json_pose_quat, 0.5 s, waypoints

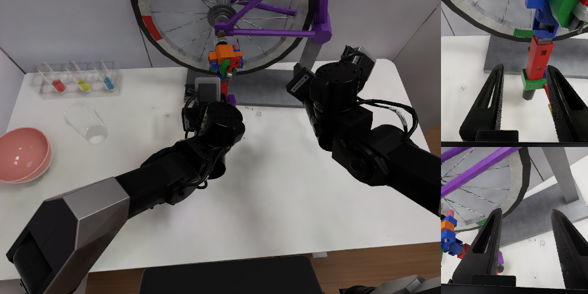R 440 -204 252, 92 -6 -37, -27 -81 -52, 45. L 433 -6 200, 94 -7 -32, -7 -100 0, 43. Camera 87 -3 696, 42 -3 -91, -7 -100 0
{"right": {"position": [0.440, -0.204, 0.252], "rotation": [0.146, -0.783, 0.271, -0.540], "gripper": 0.045}, "left": {"position": [0.433, -0.006, 0.200], "rotation": [0.021, 0.813, -0.028, 0.581], "gripper": 0.043}}

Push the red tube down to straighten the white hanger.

{"right": {"position": [0.440, -0.206, 0.253], "rotation": [0.145, -0.781, 0.276, -0.541], "gripper": 0.046}, "left": {"position": [0.448, -0.037, 0.164], "rotation": [-0.070, 0.809, -0.017, 0.583], "gripper": 0.041}}
